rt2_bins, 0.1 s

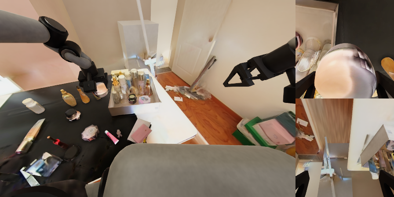R 350 -250 313, 42 19 -89, -41 91 0, 89. L 439 317 196, 10 3 -99, -31 95 0, 73. Base. Camera 62 60 508, 70 1 -71, 2 -100 1

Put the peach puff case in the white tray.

0 128 128 128 128 128 128 2 133 118 126 128 128 123 63 128 128 128
